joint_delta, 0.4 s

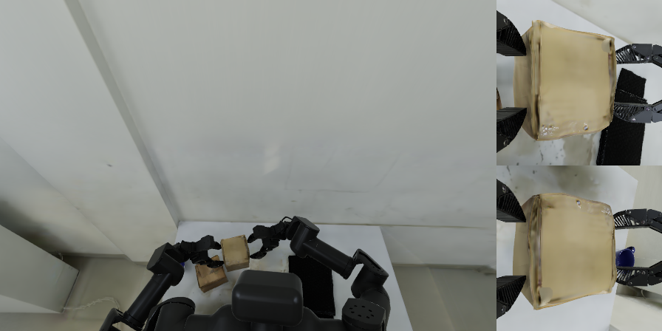R joints -44 -33 65 -102 -7 33 56, 388 40 219, -9 63 -77, 97 22 6, 61. L joints 10 46 -8 -123 -4 32 -61, 355 182 217, 20 -61 -77, -97 -24 -7, 60. Camera -54 39 1388, 63 2 -78, 3 -100 0

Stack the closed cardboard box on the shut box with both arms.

R473586537540516518513499 L633512629480537461509499
